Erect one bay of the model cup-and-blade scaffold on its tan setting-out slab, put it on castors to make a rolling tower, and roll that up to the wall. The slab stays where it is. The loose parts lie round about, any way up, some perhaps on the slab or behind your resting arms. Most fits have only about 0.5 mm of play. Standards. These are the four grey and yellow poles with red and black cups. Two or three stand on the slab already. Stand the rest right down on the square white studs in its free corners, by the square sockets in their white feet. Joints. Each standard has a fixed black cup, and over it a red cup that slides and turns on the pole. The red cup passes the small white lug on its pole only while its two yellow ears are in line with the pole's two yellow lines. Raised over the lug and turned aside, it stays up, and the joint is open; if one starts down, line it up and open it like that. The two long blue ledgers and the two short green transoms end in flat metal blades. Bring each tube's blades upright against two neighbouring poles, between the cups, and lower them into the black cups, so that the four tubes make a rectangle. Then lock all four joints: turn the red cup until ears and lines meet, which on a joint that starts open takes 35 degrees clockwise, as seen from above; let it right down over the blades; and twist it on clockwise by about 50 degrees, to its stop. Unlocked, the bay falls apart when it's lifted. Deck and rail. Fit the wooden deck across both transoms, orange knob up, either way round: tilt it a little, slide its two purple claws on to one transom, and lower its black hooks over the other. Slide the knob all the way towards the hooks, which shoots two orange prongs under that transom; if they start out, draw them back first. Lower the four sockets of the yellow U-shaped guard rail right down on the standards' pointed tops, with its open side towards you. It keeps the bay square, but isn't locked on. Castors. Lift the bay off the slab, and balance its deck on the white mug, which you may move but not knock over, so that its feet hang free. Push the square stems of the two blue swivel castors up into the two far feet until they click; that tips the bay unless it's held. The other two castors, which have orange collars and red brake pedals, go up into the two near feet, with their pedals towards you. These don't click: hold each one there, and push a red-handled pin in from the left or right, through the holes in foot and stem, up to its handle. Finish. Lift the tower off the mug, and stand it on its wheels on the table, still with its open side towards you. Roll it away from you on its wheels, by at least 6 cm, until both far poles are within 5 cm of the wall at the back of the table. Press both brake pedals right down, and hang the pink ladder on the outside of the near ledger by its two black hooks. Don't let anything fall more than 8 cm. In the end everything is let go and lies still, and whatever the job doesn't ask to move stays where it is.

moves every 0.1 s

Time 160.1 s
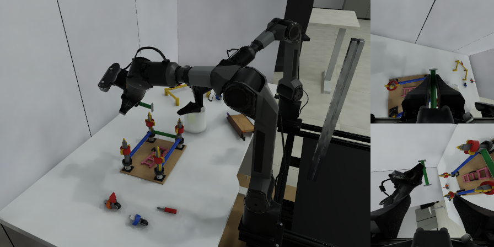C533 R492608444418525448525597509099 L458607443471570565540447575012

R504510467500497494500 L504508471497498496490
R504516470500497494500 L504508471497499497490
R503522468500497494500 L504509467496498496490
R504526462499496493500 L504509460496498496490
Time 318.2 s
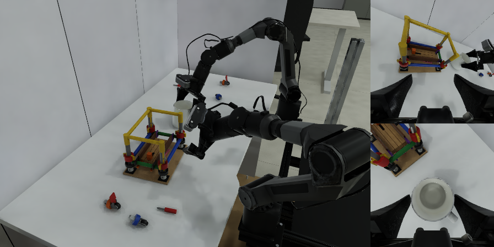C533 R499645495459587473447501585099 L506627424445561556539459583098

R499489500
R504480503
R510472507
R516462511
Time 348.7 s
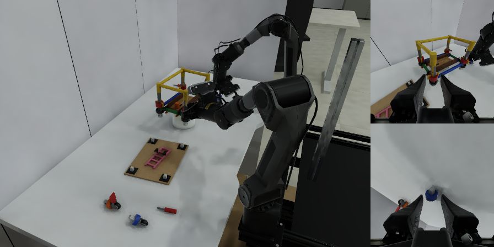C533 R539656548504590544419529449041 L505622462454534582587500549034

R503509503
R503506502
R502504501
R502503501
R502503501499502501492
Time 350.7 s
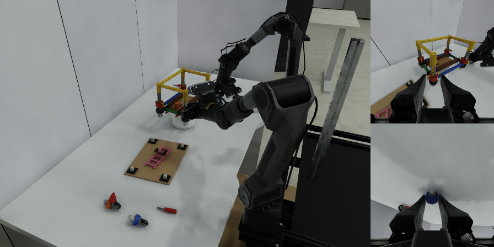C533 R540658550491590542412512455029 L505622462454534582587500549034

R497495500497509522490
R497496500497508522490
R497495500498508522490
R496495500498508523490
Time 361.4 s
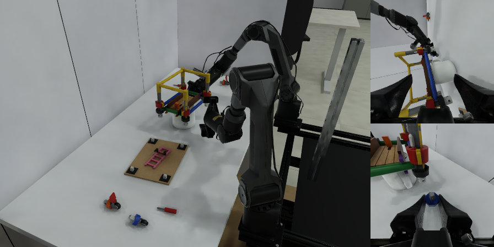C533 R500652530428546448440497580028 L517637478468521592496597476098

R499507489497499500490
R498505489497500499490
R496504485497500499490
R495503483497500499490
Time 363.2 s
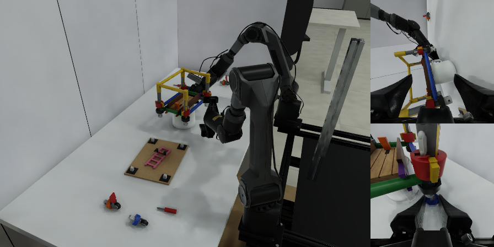C533 R495654520428546448440498580028 L517637478468521592496597476098

R502502497
R501501497
R501499498
hold
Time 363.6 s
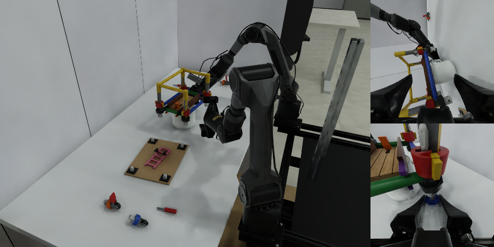C533 R496654520428545447440500580028 L517637478468521592496597476098

hold
hold
hold
R502501502499499500490
R504501503
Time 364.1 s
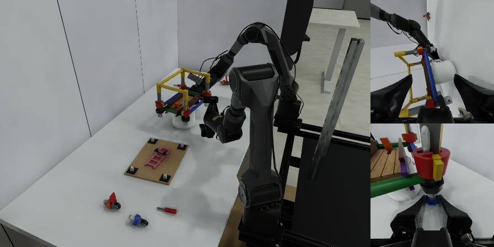C533 R496654519429545446440500580028 L517637478468521592496597476098

R504501502
R503501503
R502502503
R501502503
R501501503
R501501503
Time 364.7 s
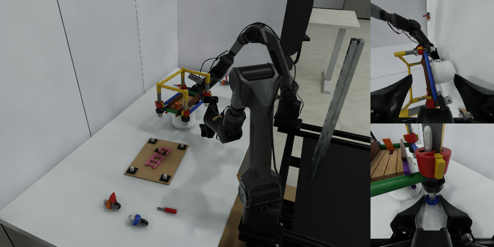C533 R496654519429544445439501579028 L517637478468521592496597476098

R501501503
R501501502
hold
hold
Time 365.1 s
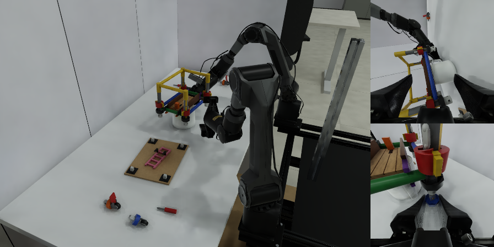C533 R497654520429545445439501580028 L517637478468521592496597476098

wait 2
R500499500 L498486504500499495500
R500497500 L496472508500498491500
R500495500 L494459512501498488500
R499495500 L495464511502498490500
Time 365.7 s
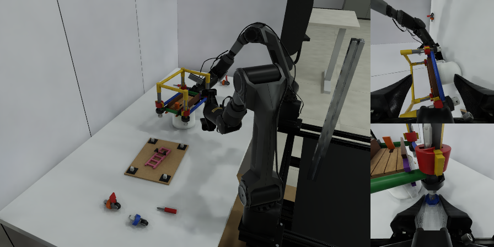C533 R497654520429545445439501579028 L517631480469524592503597475098

R499494501 L495464510501497489500
R499492501 L495461511500497488500
R498490501 L493454512501497486500
R498490501 L494463509501497489500
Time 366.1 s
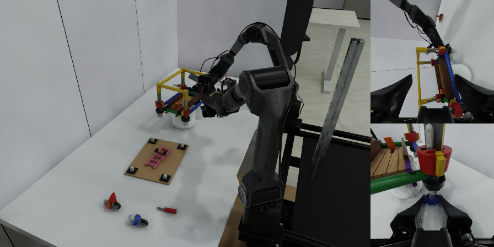C533 R497654520430545445439501579028 L515620484470528591515596476098

R498492501 L495464509501497488500
R498493501 L494461510501497487500
R498493501 L494454512501497485500
R498493501 L496463509501497488500
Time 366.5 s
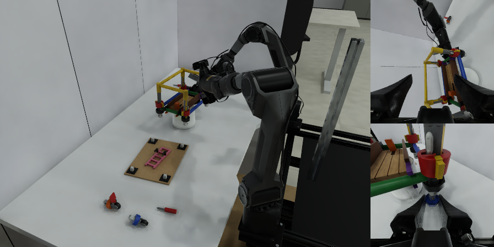C533 R497653520430545445439501579028 L513608488471532590530593477099

R498495501 L497471513502498485460
R498497501 L496476519502498481460
R499497501 L495481525503498476460
R499498501 L494488527502498473460
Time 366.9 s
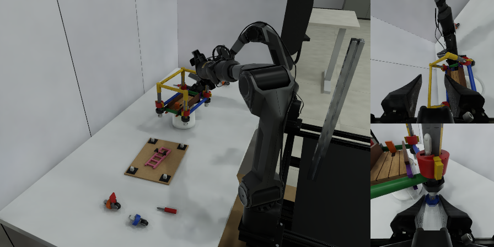C533 R497653520429545445439501579028 L511601495474536590548585480044

R499498501 L494494527501498472460
L494496526501498473465
L494496525501497474480
L494496523500496474500
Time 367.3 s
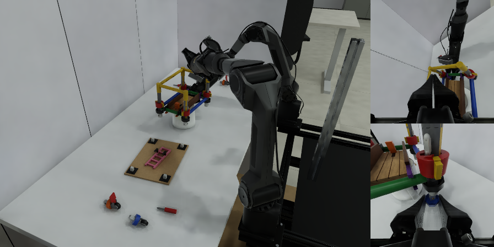C533 R497652520429545445439501579028 L507601503481542589572567484000

L492497521499495474500
L490498519498495475500
L490499518498495475500
L491499518498495475500
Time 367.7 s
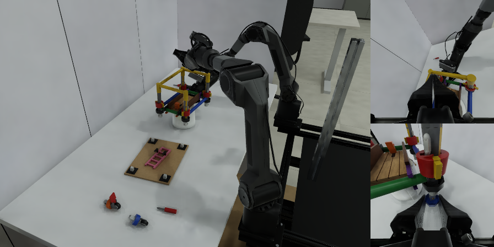C533 R497652520429545445439501579028 L503602509486547587587547489000

L492498520499495475500
L493496521500495475500
L493496521500496475500
L495496520501497476500
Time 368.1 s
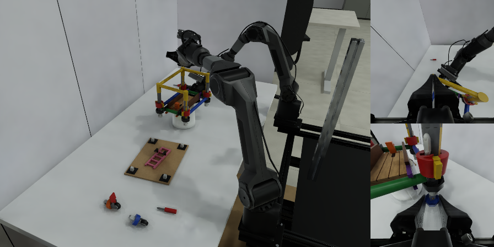C533 R497652520429545445439501579028 L499603517494551586598519496000

L498495514501498482500
L501499510501499487500
L503501507501500492500
L503502506501501494500
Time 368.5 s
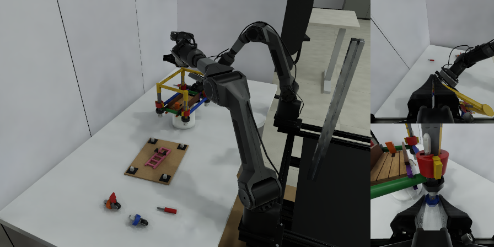C533 R497652520429545445439501579028 L498605520498552585600505499000

L502502505502501494500
L502499504502501495500
L502499502502501497500
L503499501
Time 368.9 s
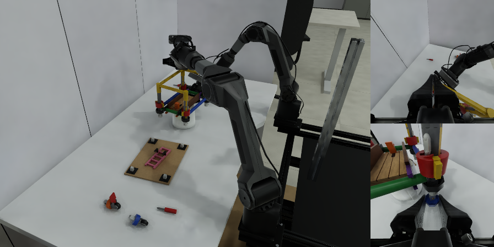C533 R497652520429545445439501579028 L497608521500552585600500500000

L503500501
L503500501
L502497501
L502496500
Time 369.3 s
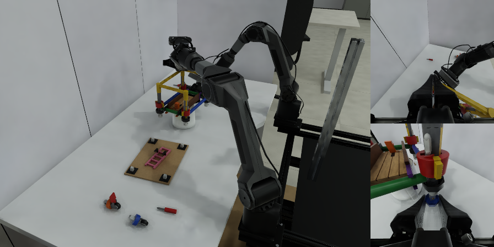C533 R497652520429545445439501579028 L497609521500552586600500500000

L503496500
L503496500
L503496500
L502496500
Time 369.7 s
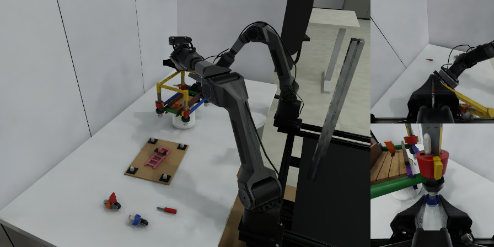C533 R497652520429545445439501579028 L498609521501551586600500500000

L502496500
L501497500
L501497500
L501497499
L501498499
L501498500
hold
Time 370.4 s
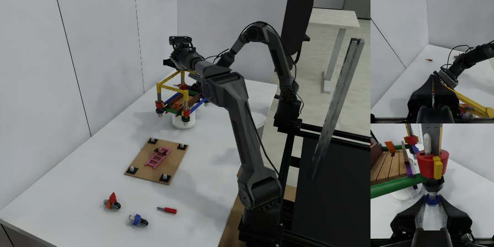C533 R497652520429545445439501579028 L498608521501551586600500499000

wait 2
R500497499
R500494499
R500494499
R500493499 L500502500
R500491500 L500505500
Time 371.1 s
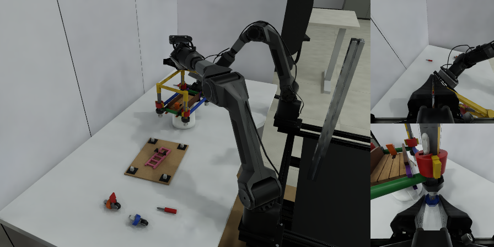C533 R497651520429545445439502580028 L498607521501551586600500499000

R499492500 L500506500
R499493499 L499507500
R498495499 L499508500
R499496499 L499509500
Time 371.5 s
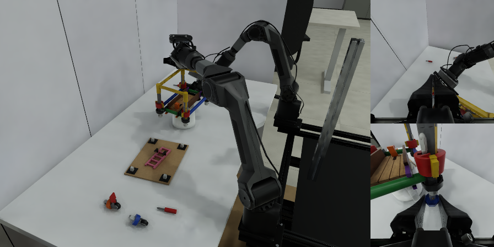C533 R497650520430545445439502580028 L498606521501549587600500499000

R499496499 L499509500
R499497499 L499508500
R499498499 L500506500
R499499499 L500505500
L500505500
L500505500
L500505500
L500505500
L500505500
L500505500
L500504500
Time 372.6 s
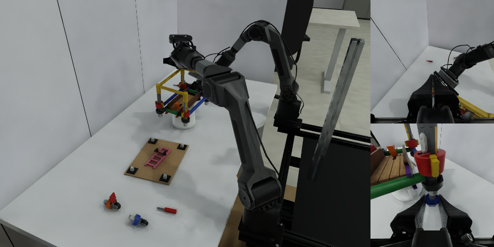C533 R497650520430546446439501580028 L498606521501550587600500499000

L500504500
L501503500
L501503500
L501503500
L501503500
L501503500
L501503500
L500502500
L500502500
L500502500
hold
R499503500
R499506500
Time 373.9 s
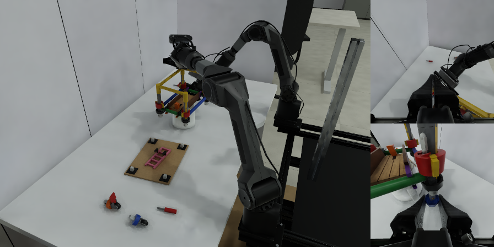C533 R497650520429545446439501580028 L498607521501550587600500499000

R500509500
R500510500
R501512500
R501513500
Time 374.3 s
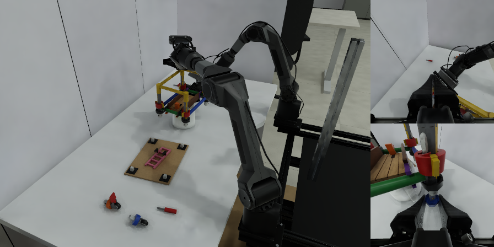C533 R496651520429544445439500580028 L498608522501550587600500499000

R502514500 L500498500
R502513500 L500497500
R503511500 L500496500
R503510500 L500496500
